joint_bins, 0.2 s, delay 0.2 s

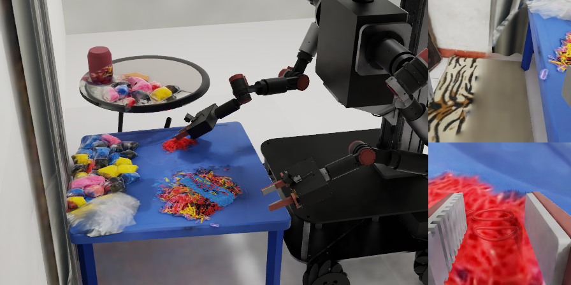R joints 122 -109 -104 -62 -50 62 55, 555 -212 32, 73 -35 -59, -43 -90 1, 31. L joints -49 -89 107 -141 28 34 -20, 390 397 141, 93 -1 -37, -1 -100 1, 70. Camera 810 1720 1118, -17 -85 -50, -98 19 0

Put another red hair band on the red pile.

125 128 128 116 137 128 113 114 128 128 128 128 128 128 128 255
